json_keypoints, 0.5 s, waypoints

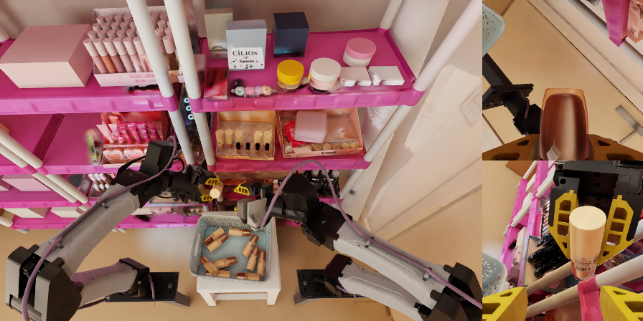R 183 -11 112, 32 89 -32, 74 -2 67, 45. L 228 54 97, 10 -85 -51, 68 -32 66, 26. Camera -101 -27 742, 55 1 -84, -1 -100 -2
{"right": {"points": [144.8, -118.2, 150.3, 159.3, -10.4, 90.0, 207.4, -12.0, 133.7]}, "left": {"points": [216.5, 156.9, 158.2, 244.1, 47.1, 112.2, 212.6, 61.8, 81.5]}}

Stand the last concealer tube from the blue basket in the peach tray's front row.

{"right": {"points": [147.3, -82.7, 166.0, 164.3, 26.4, 108.4, 211.9, 23.0, 153.9]}, "left": {"points": [216.3, 157.1, 157.2, 239.6, 49.5, 106.6, 216.8, 60.1, 84.5]}}
